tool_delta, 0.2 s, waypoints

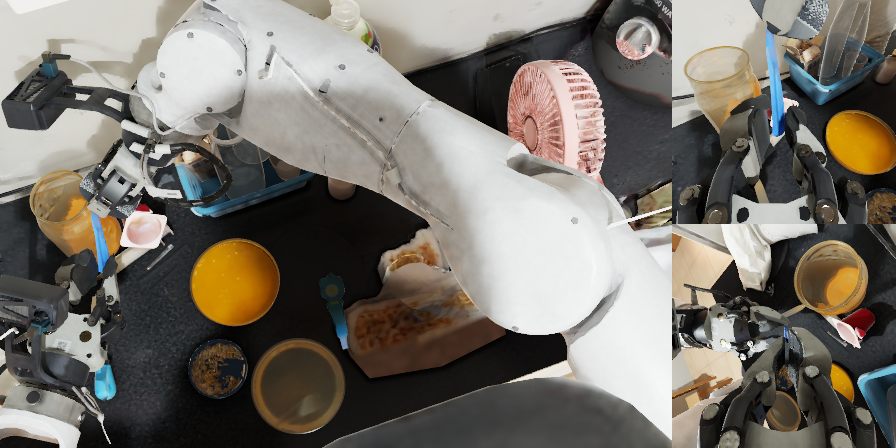R -247 708 269, -62 72 -32, 15 50 85, 2. L -259 769 224, 18 17 97, 98 2 -19, 11. Camera 896, 0 94 33, 100 0 0

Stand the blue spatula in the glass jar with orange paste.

R501499500500500500498 L500500500500501500540
